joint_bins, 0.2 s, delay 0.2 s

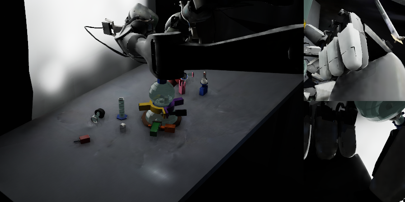R joints -4 -89 72 -50 -85 59, 515 -12 200, 50 69 -52, -57 71 40, 62, tips 42 117 70, 45 30 77, 27 74 5, 40 74 -9, 51 73 -27. L joints 15 -78 93 60 -38 37, 591 30 239, 7 -50 -86, 30 -81 50, 17, tips 36 -94 67, 35 -50 69, 12 -75 5, 24 -76 -10, 38 -77 -26. Camera -248 942 737, 56 -66 -51, -76 -65 0

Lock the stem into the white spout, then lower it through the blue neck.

128 129 127 128 128 128 47 128 128 128 128 128 128 128 128 128 128 128 128 128 128 128 120 128 120 153 149 107 0 128 128 128 128 128 128 128 128 128 128 128 128 128 128 128
